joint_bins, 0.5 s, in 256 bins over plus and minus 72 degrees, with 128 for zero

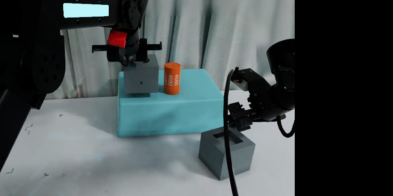R joints -1 103 52 -1 -13 -15, 425 -221 122, 60 21 -77, -33 94 0, 54. L joints -23 144 134 -34 -17 -15, 620 38 211, 75 -2 -66, 2 100 0, 25. Camera -83 39 470, 88 -7 -48, -8 -100 0

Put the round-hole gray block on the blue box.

128 128 128 128 128 128 142 128 128 121 135 128 128 0
